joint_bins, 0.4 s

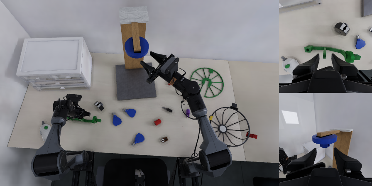R joints 12 88 -85 -88 -34 91, 401 -27 466, 61 79 1, 79 -61 -2, 54. L joints 7 77 -46 -1 58 15, 228 336 127, 8 1 -100, -7 -100 -1, 37. Camera -6 -3 1088, 37 0 -93, 6 -100 2

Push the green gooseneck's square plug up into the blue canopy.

129 126 130 130 129 128 141 129 131 127 128 129 130 92
